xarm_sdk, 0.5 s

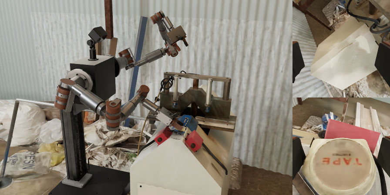R 617 -211 103, 86 5 -50, 17 -97 20, 72. L 470 413 440, 59 -3 -81, -52 -78 -35, 72. Camera 941 -1677 821, -32 88 -34, 94 34 0
right.set_servo_cartesian([616.6, -211.1, 103.2, 158.6, -57.2, 28.3])
right.set_gripper_position(850)
left.set_servo_cartesian([470.1, 412.8, 440.3, -156.9, -28.2, -45.0])
left.set_gripper_position(850)

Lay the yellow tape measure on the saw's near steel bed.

right.set_servo_cartesian([616.8, -209.5, 103.2, 158.7, -57.3, 28.5])
right.set_gripper_position(588)
left.set_servo_cartesian([469.9, 412.7, 440.1, -157.0, -28.2, -45.0])
